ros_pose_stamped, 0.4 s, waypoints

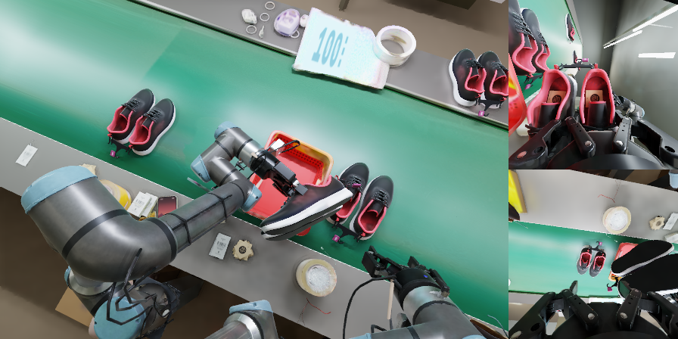R 409 -345 356, 49 7 -87, -14 99 0, 88. L 482 -118 278, -36 -93 10, 7 8 99, 74. Camera 280 -55 1025, 28 12 -95, 38 -92 0
right_pose: {position: {x: 0.4088, y: -0.3453, z: 0.3562}, orientation: {x: -0.066, y: 0.964, z: 0.017, w: 0.257}}
right_gripper: {position: 0.0876}
left_pose: {position: {x: 0.4816, y: -0.1178, z: 0.2781}, orientation: {x: 0.660, y: -0.110, z: -0.148, w: 0.728}}
left_gripper: {position: 0.0737}

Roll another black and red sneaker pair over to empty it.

right_pose: {position: {x: 0.4087, y: -0.3452, z: 0.3562}, orientation: {x: -0.066, y: 0.964, z: 0.019, w: 0.256}}
left_pose: {position: {x: 0.5163, y: -0.0709, z: 0.2881}, orientation: {x: 0.447, y: 0.000, z: -0.246, w: 0.860}}
left_gripper: {position: 0.0345}
